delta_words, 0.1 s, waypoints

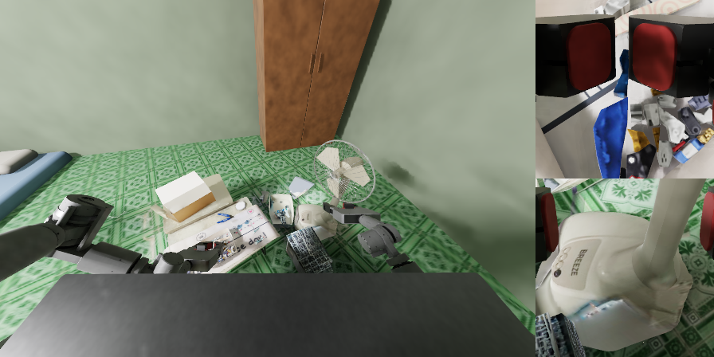R 421 799 559, 2 68 73, 100 -2 -2, 106. L -328 907 361, 4 80 61, 99 3 -10, 2. Base. Camera 952, -1 70 71, 100 1 0

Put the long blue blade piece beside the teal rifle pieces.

R right 0 tipaway 0 L right 1 up 21 away 1 tipaway 0 close 2
